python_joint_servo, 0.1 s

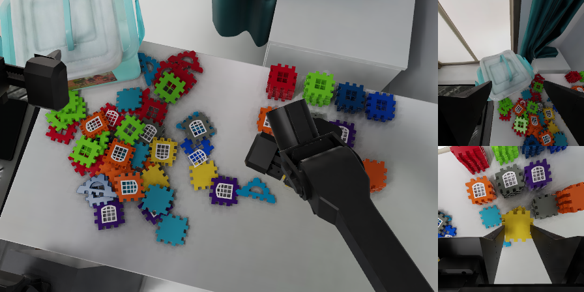R joints 35 106 82 -54 10 46, 335 -110 77, 26 -4 -96, -20 -98 -1, 39. L joints 1 70 75 -43 0 1, 357 318 282, 78 2 -62, 1 -100 -1, 86. Camera 163 -7 785, 25 6 -97, 25 -97 0
right.servo_j([0.612, 1.857, 1.429, -0.944, 0.182, 0.796])
right.gripper.move(0.039)
left.servo_j([0.016, 1.222, 1.302, -0.752, -0.003, 0.012])
left.gripper.move(0.086)

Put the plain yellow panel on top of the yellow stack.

right.servo_j([0.602, 1.868, 1.424, -0.927, 0.181, 0.787])
right.gripper.move(0.000)
